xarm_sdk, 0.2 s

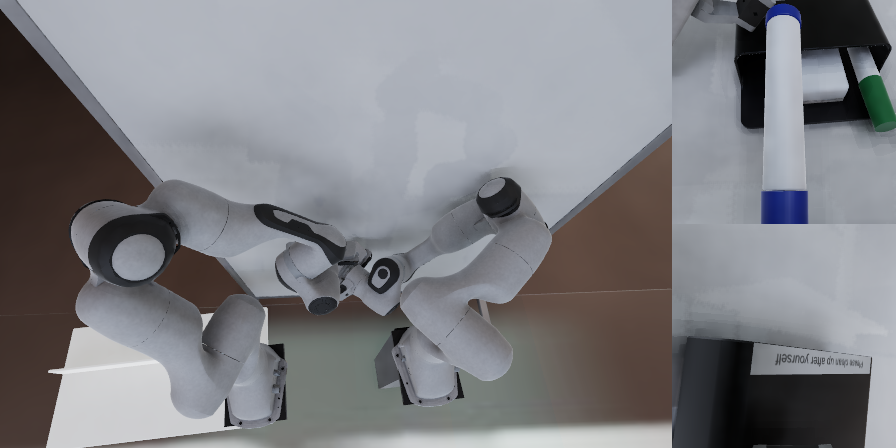R 333 7 166, 74 66 -9, -67 73 -13, 0. L 325 21 325, 86 -2 -52, 7 100 7, 18. Camera -128 4 1289, 46 -3 -89, -11 -99 -2
right.set_servo_cartesian([333.1, 7.2, 165.8, -124.8, 80.8, -82.7])
right.set_gripper_position(0)
left.set_servo_cartesian([324.8, 20.7, 325.3, 172.8, 58.7, 170.0])
left.set_gripper_position(197)

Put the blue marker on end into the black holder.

right.set_servo_cartesian([339.2, 3.7, 168.7, -122.8, 81.1, -80.8])
left.set_servo_cartesian([333.3, 18.7, 332.5, 173.3, 58.7, 170.5])
left.set_gripper_position(0)
